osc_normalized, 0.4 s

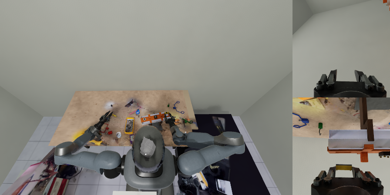R 490 -174 228, 94 20 -26, -20 98 3, 39. L 469 361 291, 60 -66 44, 35 -28 -90, 45. Camera -122 -9 1254, 62 3 -78, 1 -100 -3

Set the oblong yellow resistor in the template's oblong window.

[-0.004, 0.000, -0.117, -0.012, 0.005, 0.007, 1.00, 0.000, 0.000, 0.000, 0.000, 0.000, 0.000, 0.11]
